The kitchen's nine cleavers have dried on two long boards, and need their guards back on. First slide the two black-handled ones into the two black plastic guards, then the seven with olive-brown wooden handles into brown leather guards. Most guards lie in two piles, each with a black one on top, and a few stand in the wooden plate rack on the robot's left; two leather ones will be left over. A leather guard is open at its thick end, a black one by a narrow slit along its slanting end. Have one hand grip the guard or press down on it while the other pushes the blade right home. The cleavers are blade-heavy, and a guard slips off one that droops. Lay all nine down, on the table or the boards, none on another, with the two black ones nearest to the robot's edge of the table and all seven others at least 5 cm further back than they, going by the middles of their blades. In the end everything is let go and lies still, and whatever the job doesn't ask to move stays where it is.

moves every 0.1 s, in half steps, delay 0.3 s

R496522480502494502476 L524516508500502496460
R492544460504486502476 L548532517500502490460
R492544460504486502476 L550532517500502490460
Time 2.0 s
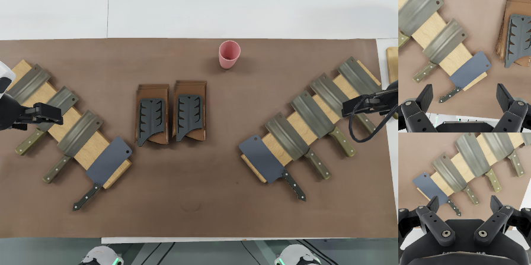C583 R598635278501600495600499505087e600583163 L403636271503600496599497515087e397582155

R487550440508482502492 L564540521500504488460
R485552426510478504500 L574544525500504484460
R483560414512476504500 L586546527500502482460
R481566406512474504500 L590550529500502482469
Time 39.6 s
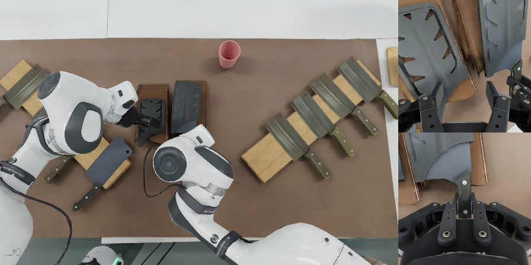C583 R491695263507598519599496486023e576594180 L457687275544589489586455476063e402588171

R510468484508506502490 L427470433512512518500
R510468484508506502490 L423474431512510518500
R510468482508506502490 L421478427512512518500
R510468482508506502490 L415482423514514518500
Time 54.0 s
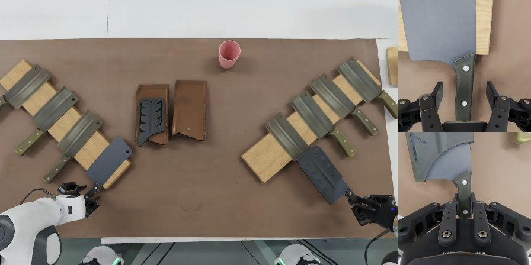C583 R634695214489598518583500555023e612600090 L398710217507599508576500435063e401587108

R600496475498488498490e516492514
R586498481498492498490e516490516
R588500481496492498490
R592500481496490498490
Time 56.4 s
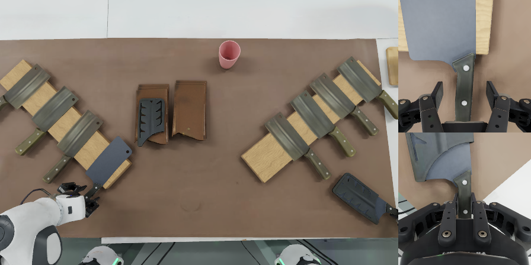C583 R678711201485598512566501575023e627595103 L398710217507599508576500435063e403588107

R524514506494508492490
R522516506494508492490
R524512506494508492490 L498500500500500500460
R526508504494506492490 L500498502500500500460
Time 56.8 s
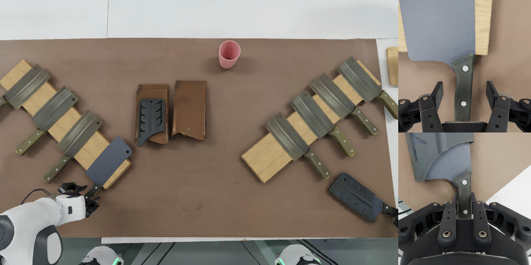C583 R677713201486598511565501576023e627594105 L399710217507599508576500435063e404588107

R528504502494506492490 L500498500500500500460
R528502502496508492490 L500498500500500500460
R530502502496508492490 L500500500500500500469
R530502502496508492490 L500500502500500500476
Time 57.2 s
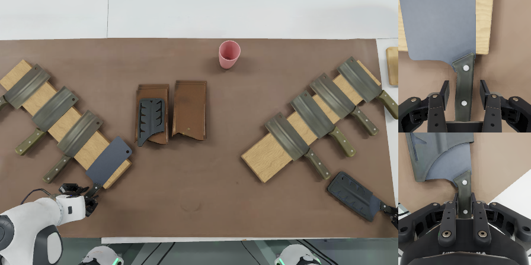C583 R676714202486598511565501576023e628593106 L398710217507599508576500435028e404588107

R528502500496508492490 L500500502500500500476
R528502500496506492490 L500500502500500500476
R528502500496506492490
R528502500496506492490
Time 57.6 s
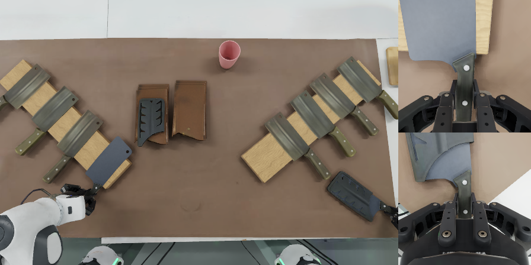C583 R677714202486598511566501575023e628593107 L398710217507599508576500435024e404588107

R528502500496506492490
R528502502496506492490
R526502500494506492540
R522500498494504494540
R518498500494504494540
R516496500496504496530
R514498500496502496518
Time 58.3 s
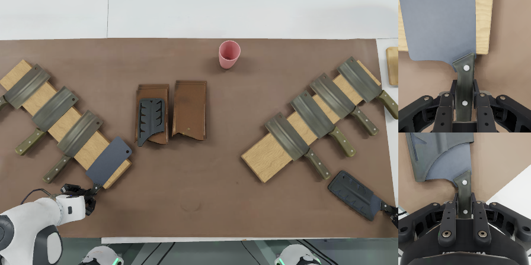C583 R678715202488599511567500574040e628592108 L398710217507599508576500435024e404588107

R514498500496502496505
R514498500496502496500
R514498500496502496500
R514498498496502496500
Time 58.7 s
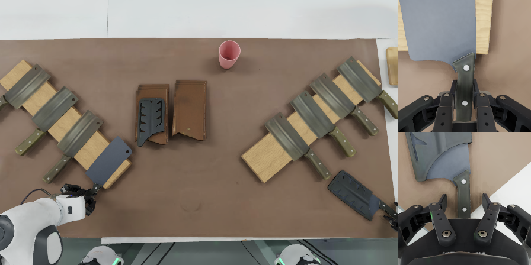C583 R678715202488599511567500574064e628592108 L398710217507599508576500435024e404588107

R514498498496502496500
R512498498496502496500
R510500498
R510500498
R508500498
R508500498
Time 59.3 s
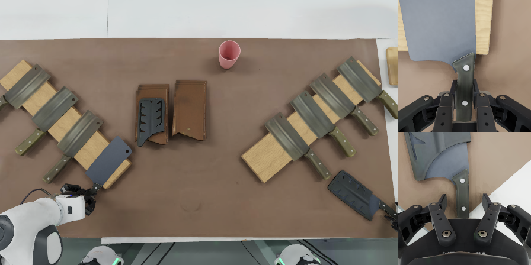C583 R679714202489599511568500574064e627592109 L398710217507599508576500435024e404588107

R508500498
R508500498
R508500498
R508498498
R506498500
R504498500
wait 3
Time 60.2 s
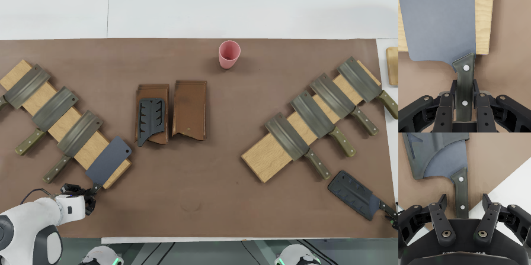C583 R680714202490599510568500573064e627591110 L398710217507599508576500435024e404588107

hold
R504466498 L500480500
R506432494 L500460500
R470412504500496504460 L504418498
R430404519504494510460 L508380498500498500490
R398426531508494516460 L512366494502496502490
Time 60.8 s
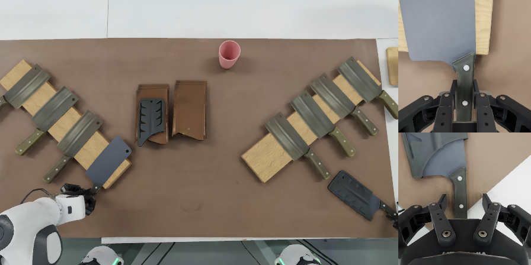C583 R681712202491599508568500574064e626591109 L399709217507600507576499435024e405588107

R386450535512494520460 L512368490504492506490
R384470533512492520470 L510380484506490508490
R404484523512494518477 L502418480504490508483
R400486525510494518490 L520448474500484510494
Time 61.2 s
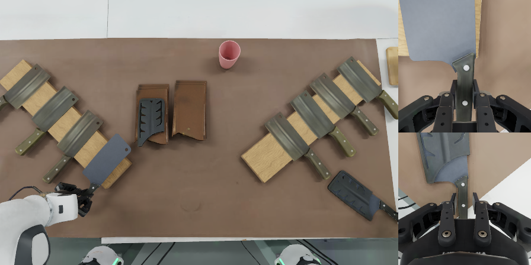C583 R674701206491599505565502576023e623591107 L402693219510599505576495435018e406591102

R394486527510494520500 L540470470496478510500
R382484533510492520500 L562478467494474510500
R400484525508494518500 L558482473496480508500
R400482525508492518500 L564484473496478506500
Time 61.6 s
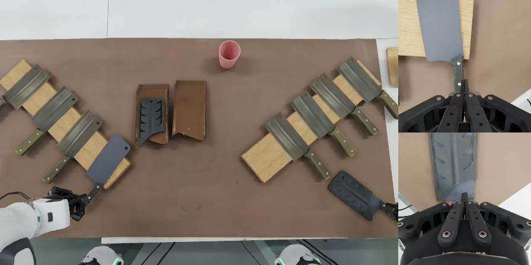C583 R661700211486599506563504578001e624593105 L408682217508600505581497441000e408595095

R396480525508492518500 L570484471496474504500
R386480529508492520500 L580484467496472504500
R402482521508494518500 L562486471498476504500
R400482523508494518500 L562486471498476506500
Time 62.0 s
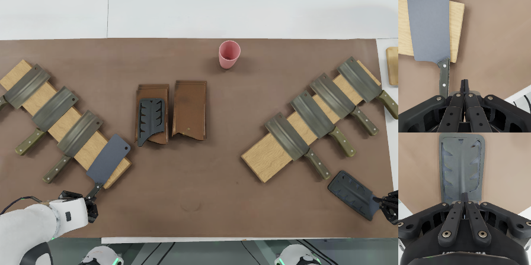C583 R652700216483598506560505580001e625593105 L417680216506600503585497448000e409596094

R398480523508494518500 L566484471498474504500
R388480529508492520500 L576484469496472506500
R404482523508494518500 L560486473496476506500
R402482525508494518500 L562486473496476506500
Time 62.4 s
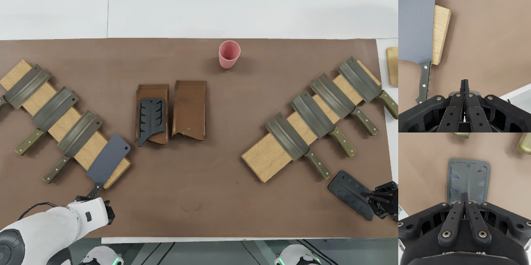C583 R640699220479598506557508582001e627593107 L429679213504600501591497458000e411597093

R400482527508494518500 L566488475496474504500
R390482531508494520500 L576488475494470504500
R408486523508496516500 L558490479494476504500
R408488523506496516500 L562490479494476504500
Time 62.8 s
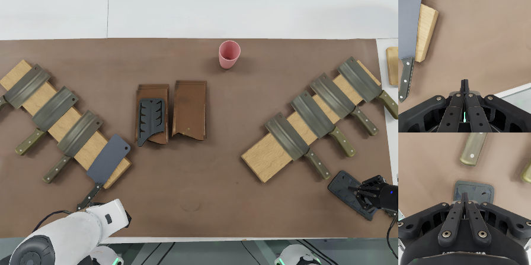C583 R629697225474597505554509584001e630593109 L440677210502600500595498468000e412597093

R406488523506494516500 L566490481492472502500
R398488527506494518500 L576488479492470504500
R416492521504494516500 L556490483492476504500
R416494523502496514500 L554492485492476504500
